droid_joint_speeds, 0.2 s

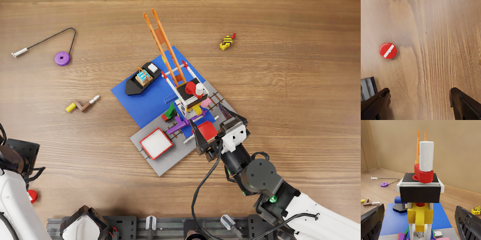R joints 51 57 12 44 20 0, 249 -35 235, 86 51 -1, 51 -86 0, 74. L joints 39 60 54 -66 -9 -40, 149 404 180, 15 30 -94, 98 -17 10, 60. Camera 29 21 890, 31 1 -95, -1 -100 -1

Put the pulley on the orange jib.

[0.00, 0.00, 0.00, 0.00, 0.00, 0.00, 0.18, 0.17, -0.07, -0.08, -0.04, -0.13, -0.18, 0.32]
